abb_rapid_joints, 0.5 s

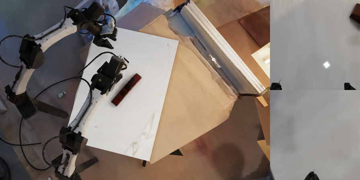R joints 27 130 126 -61 -15 19, 460 58 145, 25 43 -87, 25 -90 -37, 0. L joints 6 136 122 -54 45 39, 544 171 112, 33 -67 -66, -73 -63 27, 51. Camera 368 -275 1406, 10 14 -98, 82 -57 0
T_ROB_R: MoveAbsJ [27.3,129.8,126.2,-60.5,-15.3,18.9], vmax, fine, tool0;
T_ROB_R: g_MoveTo 0.0;
T_ROB_L: MoveAbsJ [6.3,136.0,121.9,-53.8,44.6,39.2], vmax, fine, tool0;
T_ROB_L: g_MoveTo 50.6;

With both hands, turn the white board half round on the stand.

T_ROB_R: MoveAbsJ [35.4,123.9,119.0,-63.6,-7.0,30.1], vmax, fine, tool0;
T_ROB_L: MoveAbsJ [12.0,145.2,133.4,-57.2,46.4,41.6], vmax, fine, tool0;
T_ROB_L: g_MoveTo 51.5;
